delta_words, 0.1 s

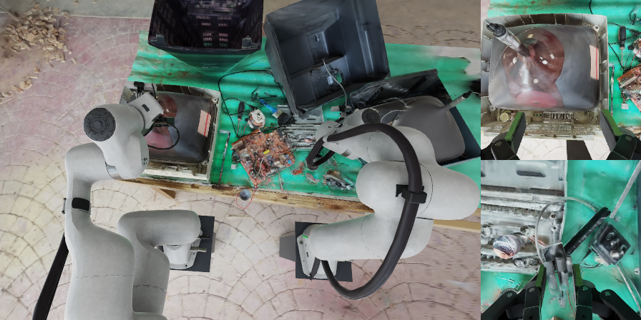R 440 1069 470, -2 98 22, 100 0 9, 36. L -282 761 398, 1 87 49, 100 2 -6, 91. Camera 1172, 1 95 32, 100 -1 0

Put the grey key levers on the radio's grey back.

R left 28 down 18 away 38 tipnear 1 cw 7 close 36
